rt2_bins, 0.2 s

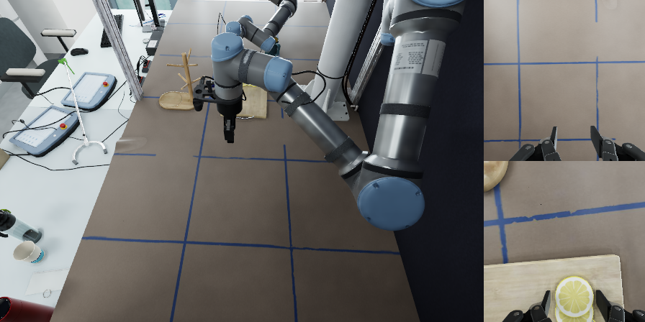R 465 -121 31, 0 0 -100, -12 -99 0, 72. L 436 547 344, 0 0 -100, -2 -100 0, 56. Camera 379 1117 999, 2 -58 -82, -100 -4 0

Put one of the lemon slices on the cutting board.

0 128 128 128 128 128 128 47 128 128 128 128 128 128 93
